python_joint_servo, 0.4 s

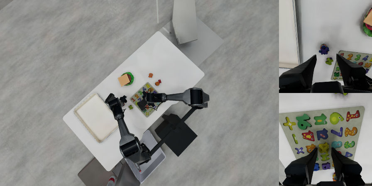R joints 46 121 -85 -2 58 -36, 283 -6 34, 1 1 -100, 99 -11 1, 38. L joints -19 119 -92 -1 66 -29, 397 179 81, 0 -1 -100, 23 -97 1, 59. Camera 290 79 943, 9 -8 -99, -66 -75 0
right.servo_j([0.809, 2.106, -1.478, -0.034, 1.018, -0.629])
right.gripper.move(0.038)
left.servo_j([-0.324, 2.075, -1.603, -0.017, 1.157, -0.507])
left.gripper.move(0.059)

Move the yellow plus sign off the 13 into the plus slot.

right.servo_j([0.808, 2.123, -1.475, -0.035, 1.014, -0.628])
left.gripper.move(0.060)
